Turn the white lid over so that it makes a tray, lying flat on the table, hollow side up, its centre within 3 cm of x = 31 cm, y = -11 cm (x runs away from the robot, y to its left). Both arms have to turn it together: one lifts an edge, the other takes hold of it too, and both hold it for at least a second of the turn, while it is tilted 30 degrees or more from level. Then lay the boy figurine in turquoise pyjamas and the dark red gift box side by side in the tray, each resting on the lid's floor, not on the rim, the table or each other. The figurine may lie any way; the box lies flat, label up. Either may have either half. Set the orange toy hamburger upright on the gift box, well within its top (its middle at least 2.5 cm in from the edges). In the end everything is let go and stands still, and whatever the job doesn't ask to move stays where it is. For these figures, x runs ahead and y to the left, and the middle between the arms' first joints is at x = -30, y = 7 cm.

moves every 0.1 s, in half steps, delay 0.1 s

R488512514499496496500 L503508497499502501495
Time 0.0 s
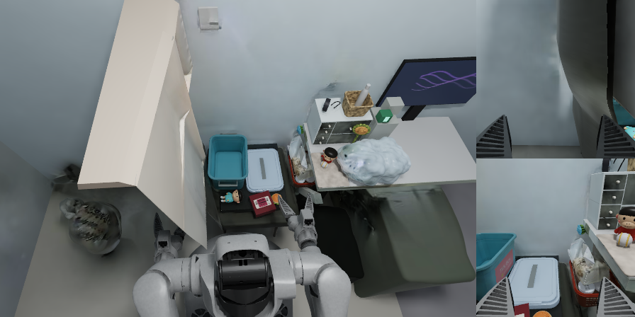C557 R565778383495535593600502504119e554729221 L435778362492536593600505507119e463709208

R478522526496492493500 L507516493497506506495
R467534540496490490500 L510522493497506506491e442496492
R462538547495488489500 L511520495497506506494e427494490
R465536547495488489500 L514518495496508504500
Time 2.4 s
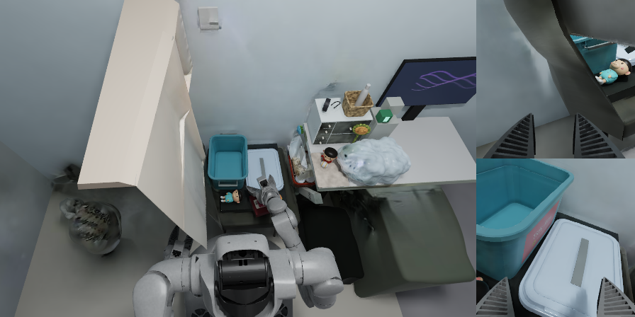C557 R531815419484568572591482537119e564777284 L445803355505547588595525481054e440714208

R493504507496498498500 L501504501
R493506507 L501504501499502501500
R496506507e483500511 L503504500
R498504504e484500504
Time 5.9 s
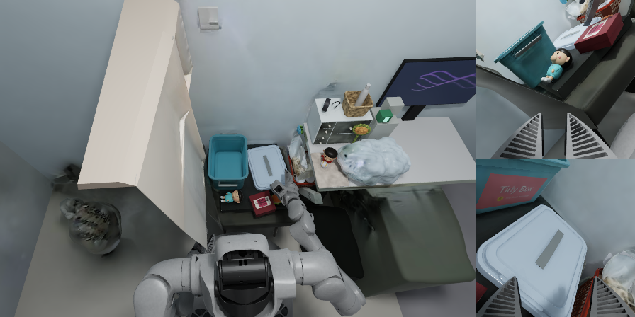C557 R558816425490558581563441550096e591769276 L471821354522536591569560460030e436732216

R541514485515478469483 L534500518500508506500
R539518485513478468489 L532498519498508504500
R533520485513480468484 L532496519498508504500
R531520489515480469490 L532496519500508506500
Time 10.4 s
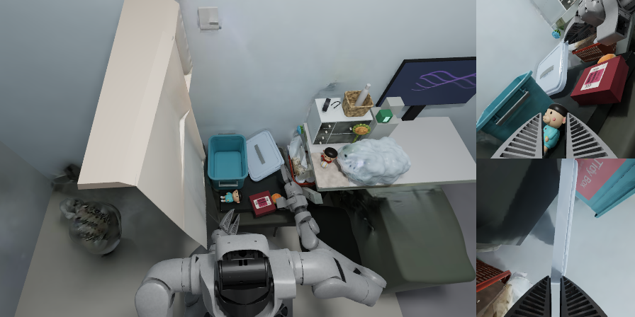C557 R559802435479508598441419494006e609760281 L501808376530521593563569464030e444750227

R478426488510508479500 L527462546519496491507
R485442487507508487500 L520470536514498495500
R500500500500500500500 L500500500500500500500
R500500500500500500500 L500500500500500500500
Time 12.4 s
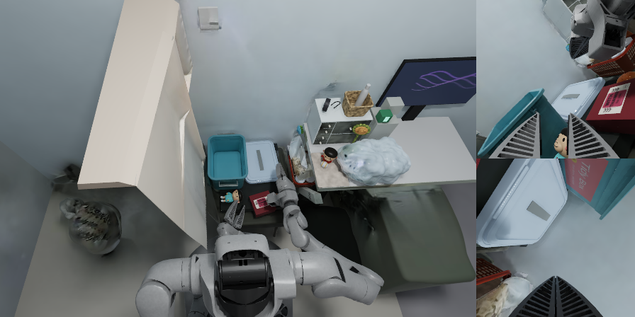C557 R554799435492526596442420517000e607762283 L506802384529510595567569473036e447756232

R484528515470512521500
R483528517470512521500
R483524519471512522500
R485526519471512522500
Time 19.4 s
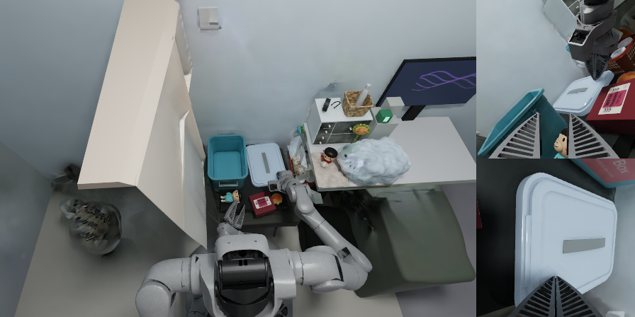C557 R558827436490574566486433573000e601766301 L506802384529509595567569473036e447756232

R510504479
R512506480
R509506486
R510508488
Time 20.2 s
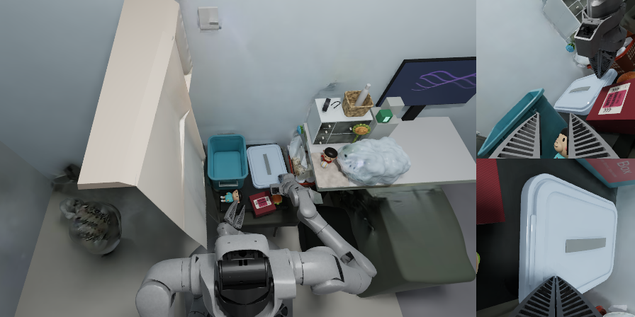C557 R560827432490574567486433572000e603765297 L506802384529509595567569473036e447756232

R512510489
R513510488
R513510488
R509510489
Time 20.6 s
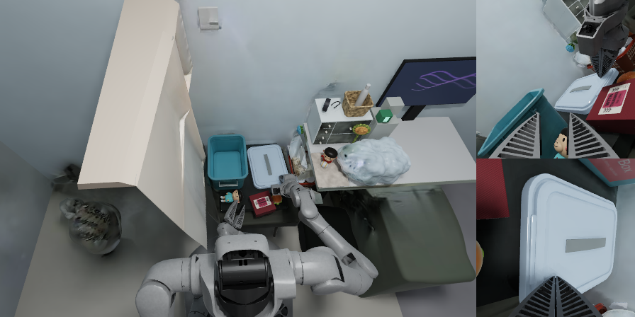C557 R561827432490574567486432572000e604765296 L506802384529509595567569473036e447756232

R506510492
R506510492
R506510492
R500500500500500500500
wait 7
R502488496
R503476492
R513464490508498503514
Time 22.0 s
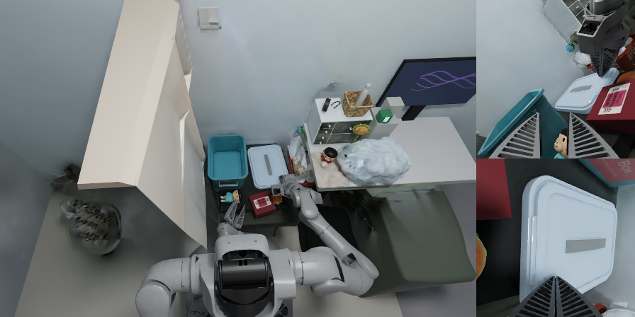C557 R561826431490574567485433572000e605764294 L506802384529509595567569473036e447756232

R522460488517498506505
R526478470522496509522
R528492460528494512517
R527518447528496509540
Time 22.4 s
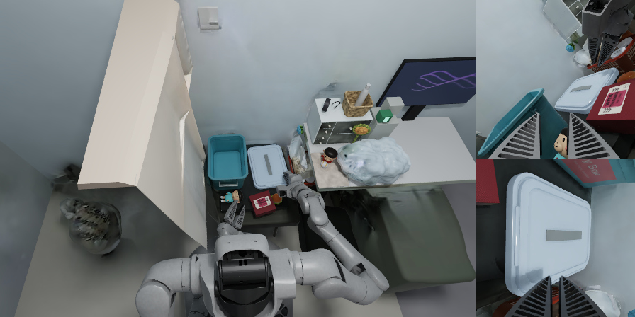C557 R566816431485561578489421560015e609760284 L506802384529509595567569473036e447756232

R525534445522500506530
R522530460516502502517
R516526476511502500510
R510524488511502500508
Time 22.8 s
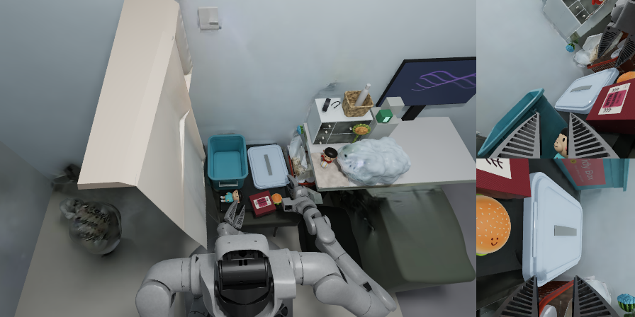C557 R569819423482547586492412547050e608757269 L506802384529509595567569473036e447756232

R507522490508502500505
R507518493507502499500
R506514494507502499500
R506512494
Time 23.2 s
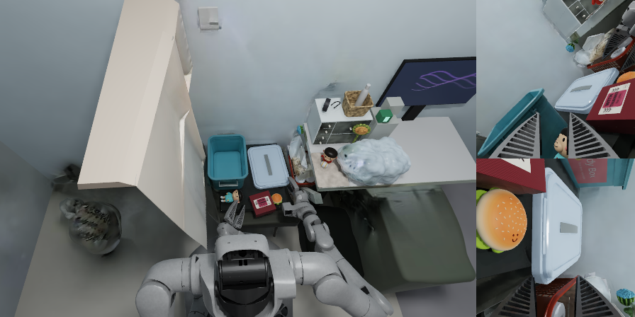C557 R571823421483542589493409541055e605758266 L506802384529509595567569473036e447756232

R504510496504500499500
R503510497506500500500
R503510497
R503504500
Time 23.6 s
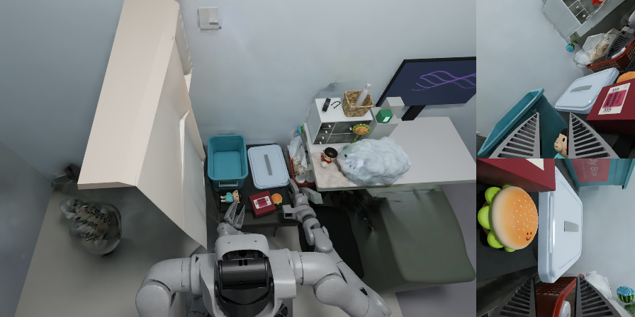C557 R571825421483539591494408539055e604758265 L506802384529509595567569473036e447756232

hold
hold
hold
R495510527
R487522553
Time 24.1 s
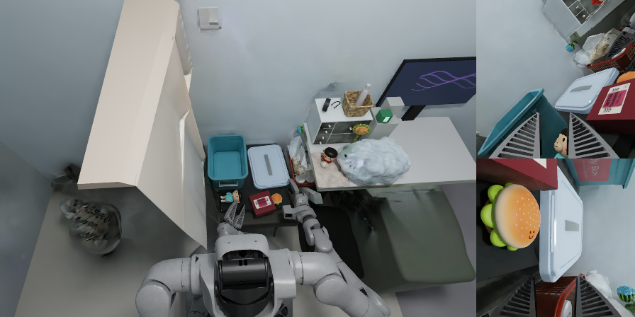C557 R571826421483539591494408538055e603759266 L506802384529509595567569473036e447756232

R493512554
R494508558
R490518556
R495510544
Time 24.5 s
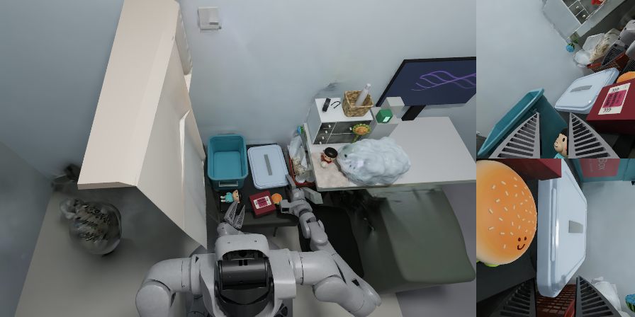C557 R569830431483539590494408539055e600764274 L506802384529509595567569473036e447756232

R499502531
R498506524
R498490516508500500487
R501472507518502502487
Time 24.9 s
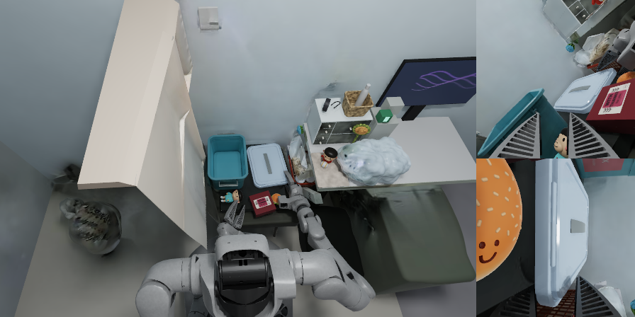C557 R568831436483538591494407537052e598767279 L506802384529509595567569473036e447756232

R500460500523500501479
R500458494523498498487
R502472496513498496466
R503492497503500497472
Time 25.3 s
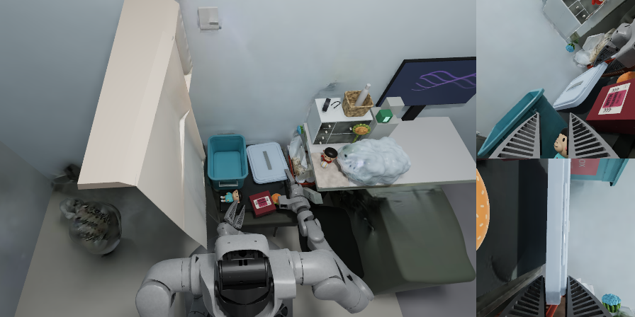C557 R568823437483523596493403523027e597767278 L506802384529509595567569473036e447756232

R503498497500500500474
R504498499500500500475
R504500499500500500475
R503500500
R503498500
R506500500
R506500500
hold
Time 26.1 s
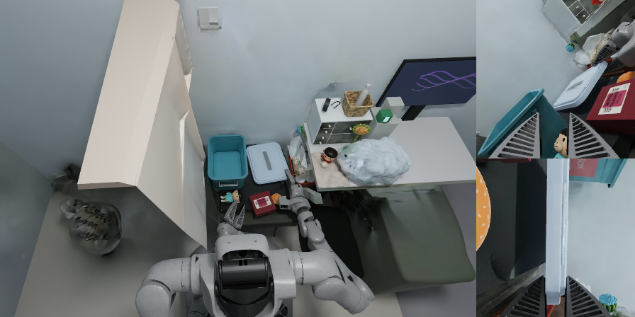C557 R568822437482523596493403522026e597767277 L506802384529509595567569473036e447756232

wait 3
R497488500504498490490
R494478500512494480490
R490468498518490472490 L504496507501500499500
R490464498519490468490 L507490513506500497500
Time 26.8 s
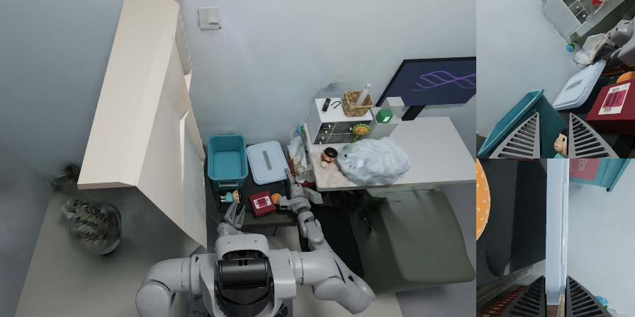C557 R567819437482519596484403516026e598766277 L506802384529509595567569473036e447756233

R492462500519490465490 L510484516507500496500
R489458500521488467490 L511484517507500496500
R480448497519490465490 L512480522509498495500
R473440495518494464490 L514478526510498496500
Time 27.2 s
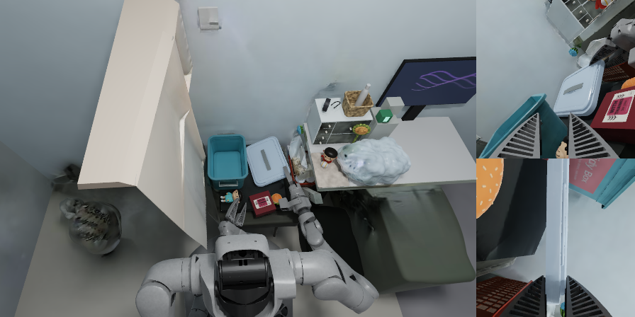C557 R565811436478511597460408501026e601765277 L507800386529505596569568476036e448758235

R466432494515496464490 L515476530511500495500
R465432492514498465490 L516474532511500495500
R473450492509498478490 L511478523507498496500
R479450490507502485490 L509480521507498496506
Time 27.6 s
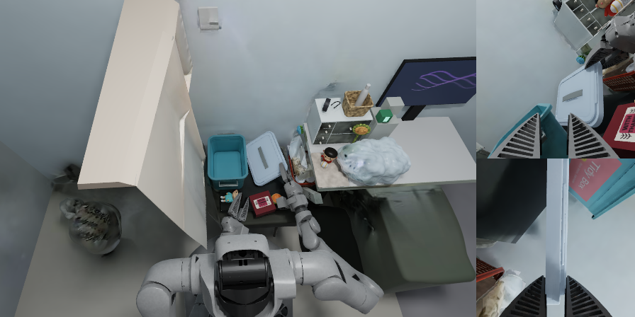C557 R559800435477507597439421492026e604762276 L510796391528498596571567481036e449762240

R478438488509506480490 L512480524510498496506
R478440488509506483490 L514480523510500496500
R485438487507508490490 L514480523507500496508
R488432484504512493490 L514478523507498496508
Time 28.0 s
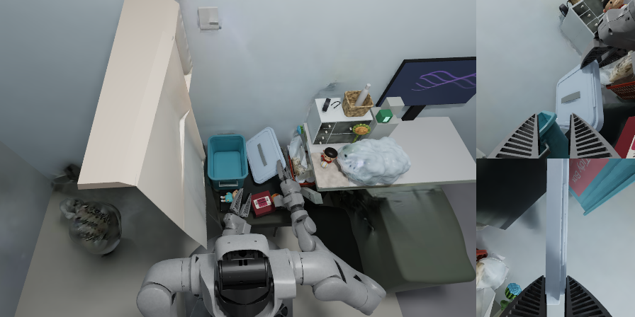C557 R555789433482505598430429491026e606761275 L512793395527492596573566485043e450765244

R486430483503512494490 L511478523507498496505
R486428483503512497490 L512478524509498497509
R485426481503512497490e486506486 L514476526510498496508
R483430483500510497490 L514478523509498495505
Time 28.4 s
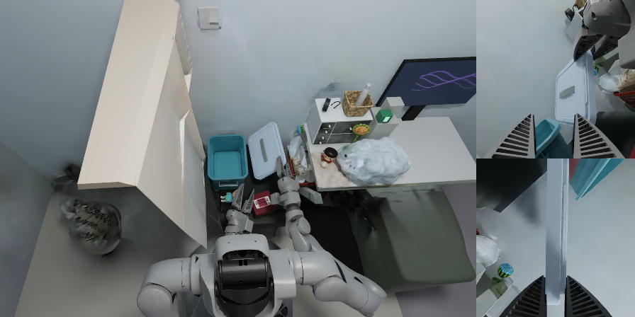C557 R554776430491504600426433496026e605760273 L515789399526487596575565489053e452767249

R483432485497510500490 L512480522507500496508
R481426485497510503490 L512480522507500496508e495516532
R478426485497508503490 L512480522507498496500e494516534
R475436488497506503490 L507486519507498499507
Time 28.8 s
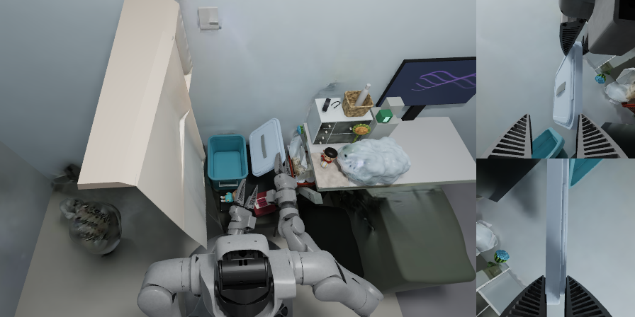C557 R551763427499507600426433504026e603762273 L518785403525481595577563492062e453770254

R476446492498504504490 L504490516504498499507
R482454495498504504490 L507490513504498499500
R485462495 L507490510
R487468495500502503490 L504494510
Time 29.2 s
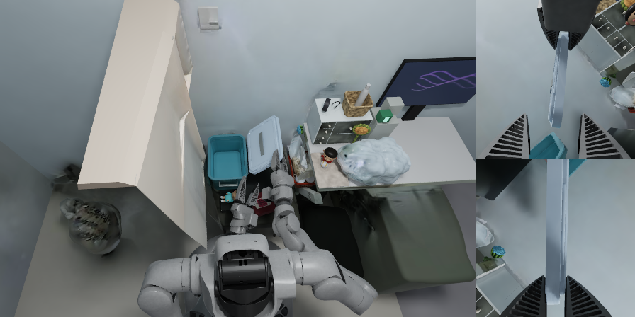C557 R547755425502510599427432508026e600765276 L519783405523478595578562495069e453772258

R492474497 L501494507501500499500e493506515
R494482500e483510500 L504494507503500497507e491508520
R497490500e485508495 L501494510504498499507
R500494500 L503494511
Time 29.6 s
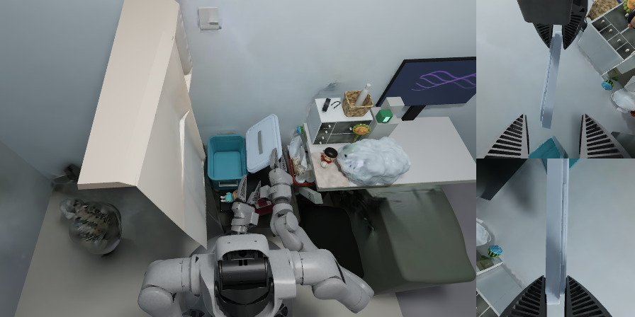C557 R546752425502511599428431509026e598767277 L520782407523476595579561496073e453773260

R500494500 L504492510503498500500
R500494500 L504492510
R500494500 L504494510504498499500
R499496499 L504496507e492506518
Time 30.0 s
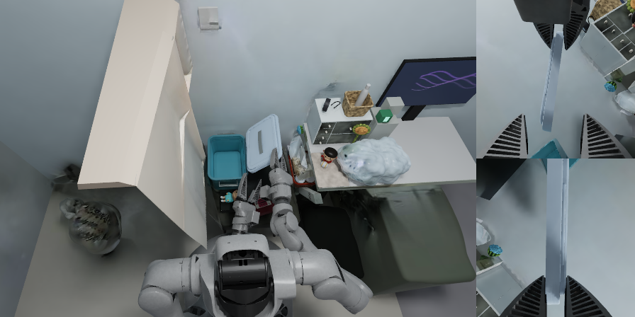C557 R546752425502510599428431509026e597767277 L520781408521475594579561498075e453773262

L504496504
L497500503
L497500503
hold
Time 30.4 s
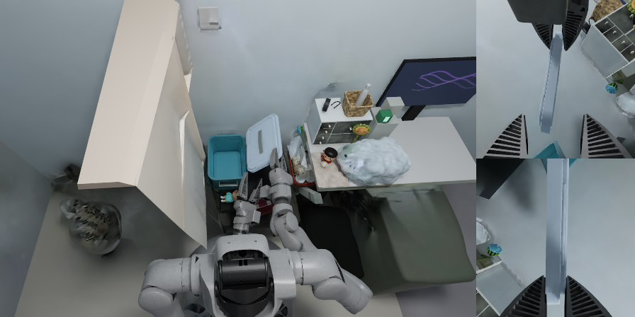C557 R546751425502510599428431509026e596767277 L521780409521473594580561499075e453774265

hold
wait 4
R494492503490506498490 L500488506507492504500
R489486505483512497490 L501476513512482510500
R491476508493508498490 L504468518517474512496
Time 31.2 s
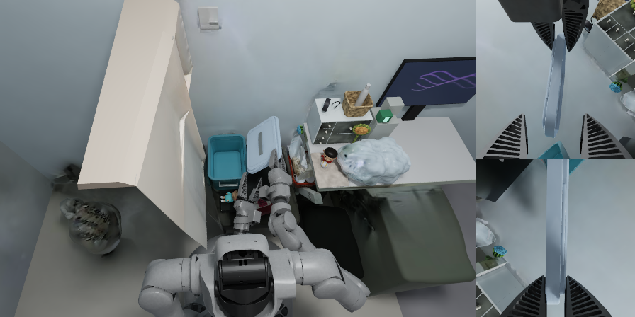C557 R545753425505516599428432515026e594769278 L520779409518471594578562504075e454774266

R498480507e449520499 L504464521518472513500
R501496501e454514478 L506462533515476510492
R501506499 L503464538511482509495e523506564
R503502500 L504474530507490504500e504506551
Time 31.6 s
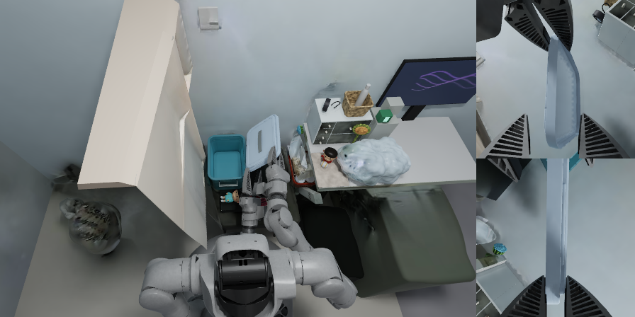C557 R544750426507517598428433517026e586773281 L521773414504462592570567524067e462775274

Re473506489 L498484527504496504489
Re462508484 L502488526501498501488
R501504499 L502490526500500500495
L502492523e491504525
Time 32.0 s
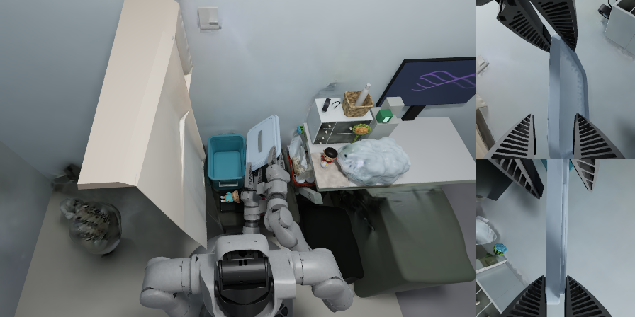C557 R544750426507517598428433517026e582773279 L521769419502459591568567529053e463776281

L501494518e488504525
Re464506485 L500492514
Re458506482 L500492511
R499506499 L503494511
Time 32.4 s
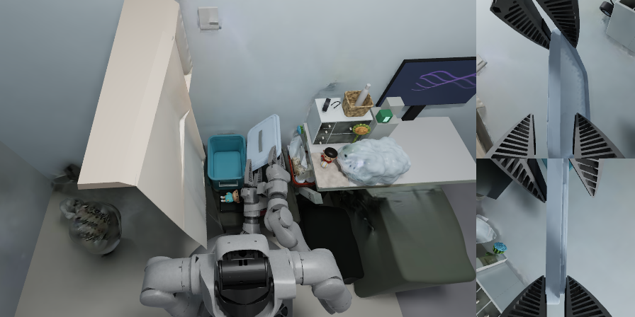C557 R544749426508517598428433517026e580774277 L521768422502459591568567528053e462776285

L503496511
L503496511
Re469504491 L500498508e491502517
Re468504489 L500500506500500500460e488502517
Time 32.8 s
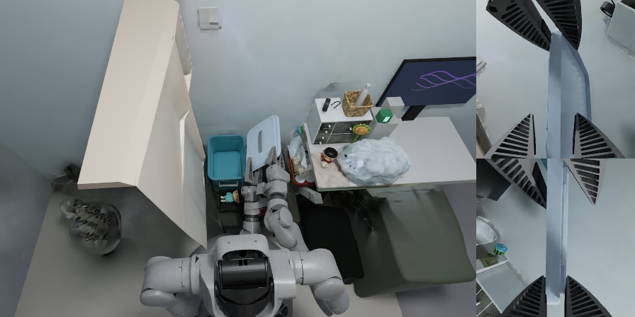C557 R544749426508517598428433517026e577774276 L522767423502460591568567528053e462776286

L499498501501500501460
L499498501500500500466
L500498500500500500476
L500498500500500500476
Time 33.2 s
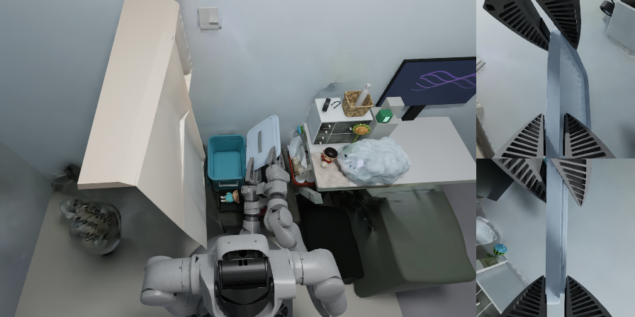C557 R544750426507517598428433517026e575774274 L522767424502460591568567528025e461776288

L500500500500500500476
hold
hold
hold
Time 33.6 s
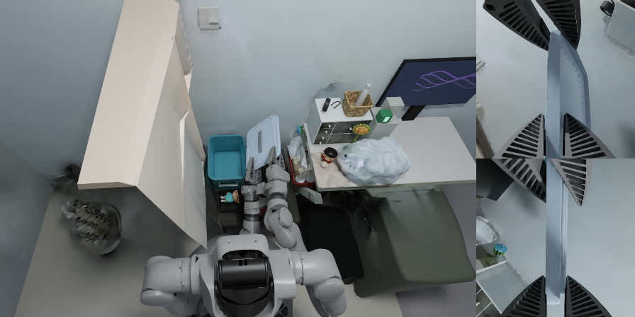C557 R544750426507517598428433517026e574774275 L522767424502460591568567528025e461776288

hold
R499500501496500493490 L501504501499498493490
R496498504495500486490 L503508503496498487490
R493496507496500484490 L501506504498498483490
R493496507498500483490e474506516 L501506504498498483490
R493496507498500483490e466506513 L503508503498500483490
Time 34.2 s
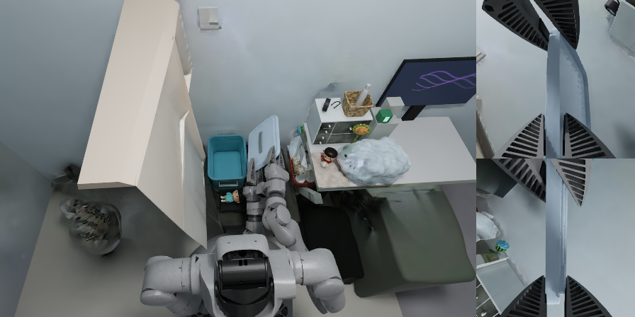C557 R544750426509519598422440519026e573775278 L523769424499462592574562527025e464776289

R493498507496500484490 L501508504496498482490
R493498507496500484490 L501506504496498482490
R493496507496500484490e468504516 L501506504498498483490e507498519
R491498508496500484490e459504512 L501508504498498483490e504498521
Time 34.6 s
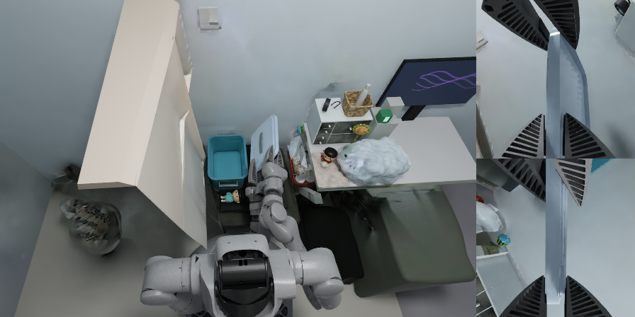C557 R542750427511520597416450520026e569776282 L524772424494465594581554525024e467775290

R491498508496500484490 L501506504498498486490
R491498508496500484490 L501506504496498484490
R493498507496500484490e464500512 L503506503496500482490
R493498507496500484490e455500505 L503506503496500482490
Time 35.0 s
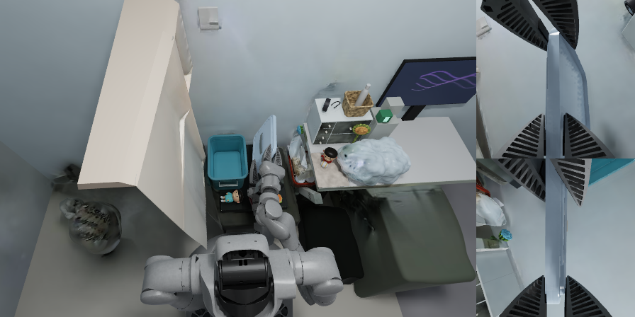C557 R541750429513522597410461521026e564777285 L525774425490469594586545524024e469774293

R490502507496500484490 L501508504498498483490
R491500505499498490519 L497504503499498490490e505496517
R498496504500500497519e471496489 L497498503
R496492484500500500517e465492469 L496496501
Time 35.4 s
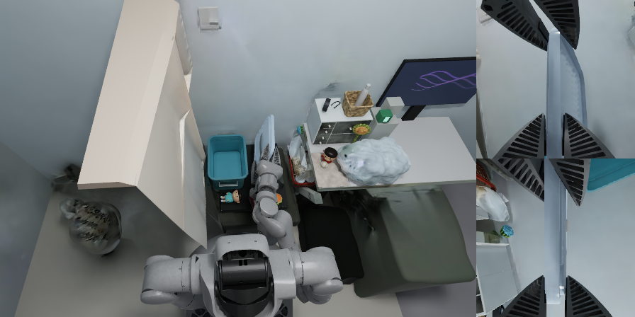C557 R540750430515522596407469522033e558777286 L526775425487472595590538523023e471773294

R488494464
R486482447
R490470440e481488451
R492462436e476486451
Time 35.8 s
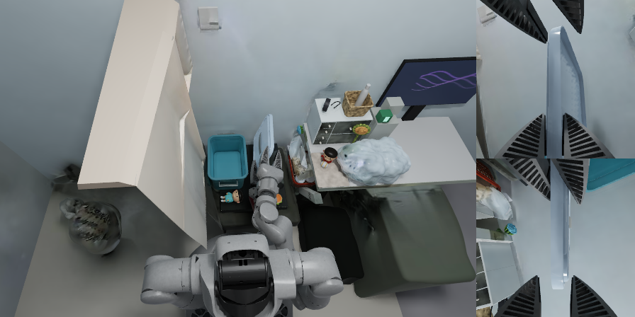C557 R539747422516522596407469522042e554776280 L525775425487472595589538524022e471773295

R490478460
R503506486497498506500 L491506503499502490490
R514526498494498511500 L483512505499506479490
R518540499490496515500e465484469 L482518504496510470490
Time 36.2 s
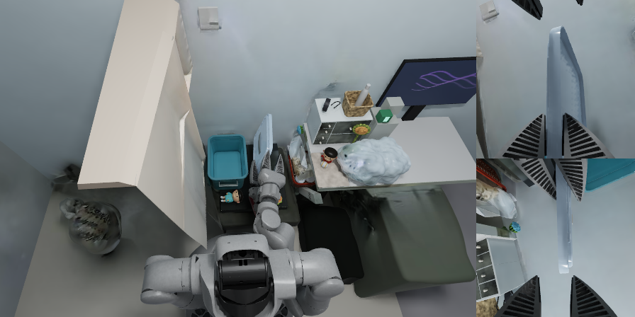C557 R541745416515524596408468523042e550774274 L524776426486473595591533523022e470774295

R520546500488496517500e455482473 L483522500497512467490
R517556503487496518500 L489522494497512465490e483506491
R517556506487496521500 L495524491497512465490
R514556509485496519500 L506520486495510466490
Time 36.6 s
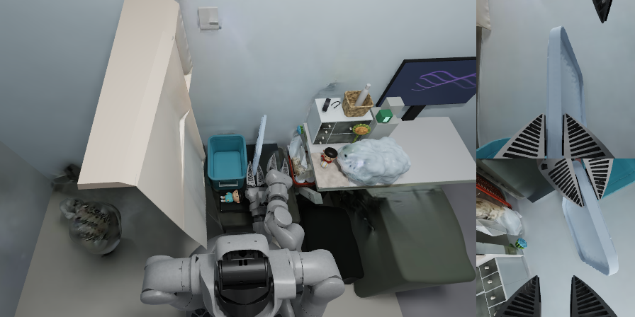C557 R547754417511533594412460525042e544771271 L521780426487478597598511516022e468775293

R510558513487496518500e484504532 L510522482495510466490
R507556519487496518500e502512542 L518524478494510464490
R514554523487496518500 L522524476494510464490
R511554526487494518500 L526522475494508464490
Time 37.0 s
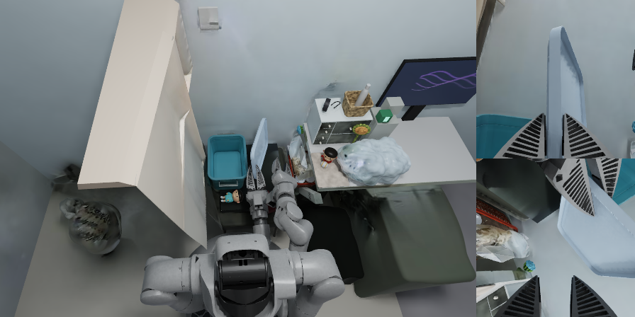C557 R551767419505544590417452528042e540772277 L522785423489485598599487509022e468775291

R508554526488494520500e511512555 L526522475494508464490
R505552528488494520500e536518552 L527520477492508463490
R515554530487496515500 L527520477491506464490e506498500
R515552533487496515500 L527520479491506464490e501500507
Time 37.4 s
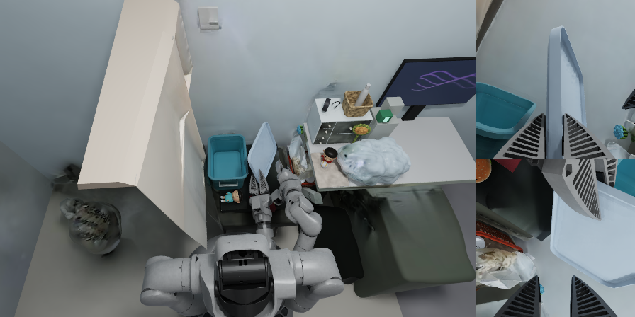C557 R555779423497553585423445531042e542774288 L527790418490493599592462506022e471774289

R511550531488494517500e554514548 L517520486492504469490
R502528523494496511500e563516517 L512508492496504482490
R514526517493498507500 L513506493496504482490
R507528516493496510500 L511510495493504479490e493502515
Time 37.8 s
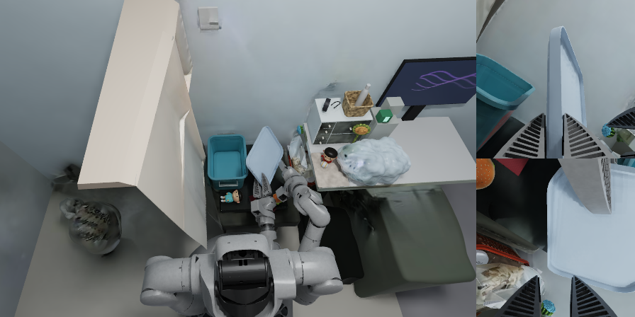C557 R558788428490559580427441534042e550776296 L530793416492500600583445507022e472773289

R511528517493496510500e553506521 L510508496495502480490e490502521
R502516514496496507500e554506510 L498502504499500487490
R508514512496498504500 L500502503499500490490
R501512510494496506500 L504502502499502490490
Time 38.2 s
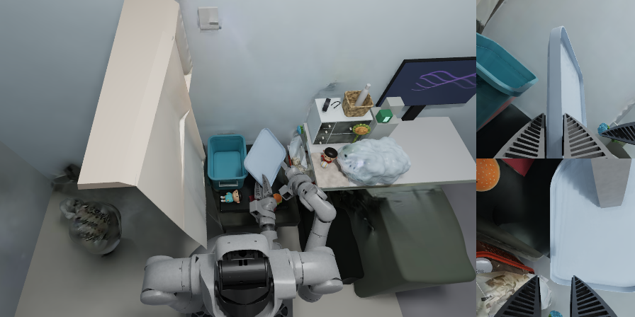C557 R561794430486562577430439536042e558777299 L532796415493505600576436508022e471774291

R503510509497498506500 L504502502499502490490e488502517
R503506509498498504500e534500501 L504500502499502493490e485504519
R500506506e538500497 L496498507499500496490
R500508506497498503500 L498498504500500494490
